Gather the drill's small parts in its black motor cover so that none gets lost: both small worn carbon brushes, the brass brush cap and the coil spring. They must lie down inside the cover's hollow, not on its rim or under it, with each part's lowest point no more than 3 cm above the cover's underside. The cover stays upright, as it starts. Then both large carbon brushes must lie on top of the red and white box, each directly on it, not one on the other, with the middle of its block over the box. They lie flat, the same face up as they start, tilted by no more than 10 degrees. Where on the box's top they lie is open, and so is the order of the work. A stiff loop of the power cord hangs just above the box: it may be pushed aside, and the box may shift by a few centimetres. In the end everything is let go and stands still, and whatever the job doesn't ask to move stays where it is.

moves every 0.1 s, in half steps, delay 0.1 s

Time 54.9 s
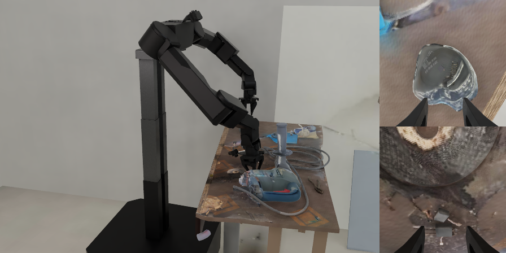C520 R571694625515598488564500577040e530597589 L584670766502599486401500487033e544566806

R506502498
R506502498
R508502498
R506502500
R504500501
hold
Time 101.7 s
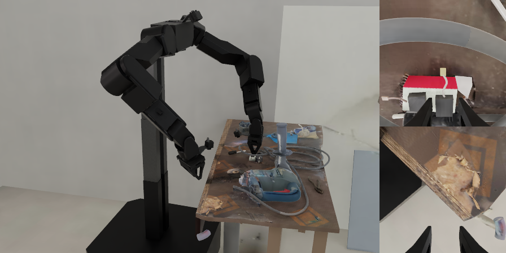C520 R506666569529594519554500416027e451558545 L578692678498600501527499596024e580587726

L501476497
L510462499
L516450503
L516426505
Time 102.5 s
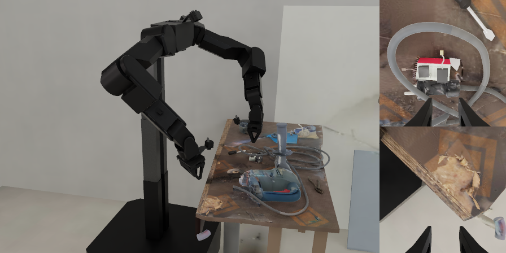C520 R506666569529594519554500416027e451558545 L577674680497600501526500597024e584577733

L516464556501486502509
L516476551500488500510
L516480539497490499505
L513482527498492501505
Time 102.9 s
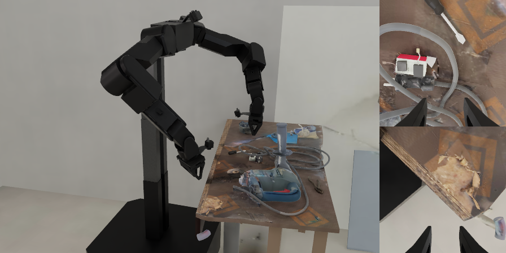C520 R506666569529594519554500416027e451558545 L579669690494600502517499599036e584573743

L514484523
L511486513
L511488507
L508490504
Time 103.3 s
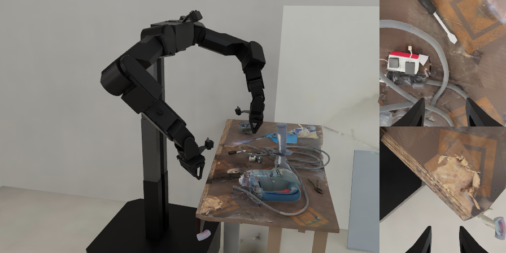C520 R506666569529594519554500416027e451558545 L580668693494600501514500599039e583572747

L508490506
L508490504
L508490506
L508494504
L503498503
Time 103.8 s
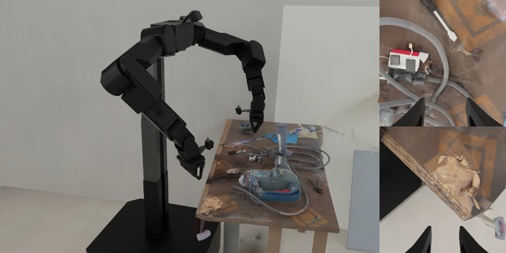C520 R506666569529594519554500416027e451558545 L580666693494600501514500599039e584571748

hold
hold
hold
hold
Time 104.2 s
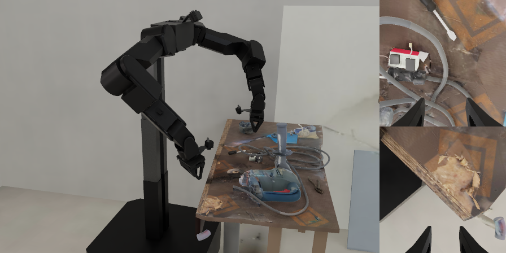C520 R506666569529594519554500416027e451558545 L581666693494600501514500599039e584571748

hold
hold
hold
hold
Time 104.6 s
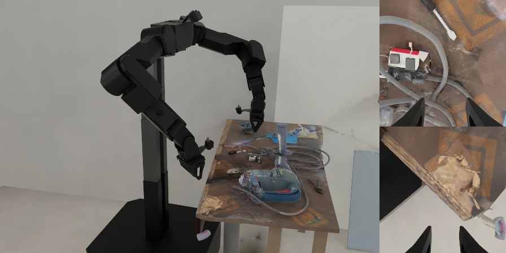C520 R506666569529594519554500416027e451558545 L581666693495600501514500599039e584571748

hold
hold
hold
hold
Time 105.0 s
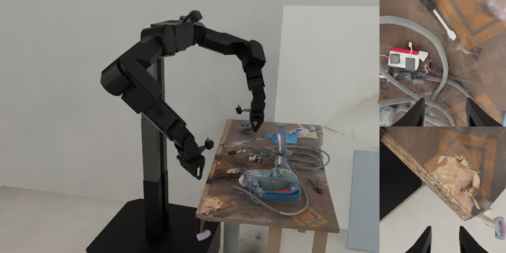C520 R506666569529594519554500416027e451558545 L581666693495600501514500599039e584571748

done
